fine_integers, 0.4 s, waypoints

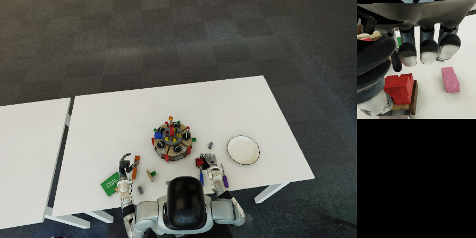R 296 -105 38, 17 34 -93, -99 4 -17, 38, tips -14 -71 137, -15 -122 135, 2 -82 86, 16 -84 82, 28 -86 76. L 297 258 116, 71 -69 15, 70 71 -5, 48, tips 13 67 138, 10 129 135, 17 82 84, 30 83 78, 44 87 71. Camera -136 10 1121, 56 0 -83, -2 -100 -2
29624,-10536,3838,-19468,19700,1724,3800,-1368,-7149,13695,-1460,-12234,13509,159,-8239,8582,1562,-8399,8163,2829,-8639,7583,29657,25843,11565,5154,13662,-6811,4847,1306,6672,13819,1050,12863,13541,1704,8168,8442,3017,8327,7821,4380,8678,7106

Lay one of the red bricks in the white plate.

29539,-10356,3242,-19559,19673,1692,3215,-1370,-7143,13697,-1462,-12242,13510,160,-8238,8587,1561,-8400,8158,2829,-8639,7583,29644,25896,11573,5151,13658,-6821,4763,1282,6584,13837,1030,12941,13543,1704,8168,8442,3015,8329,7815,4380,8679,7106
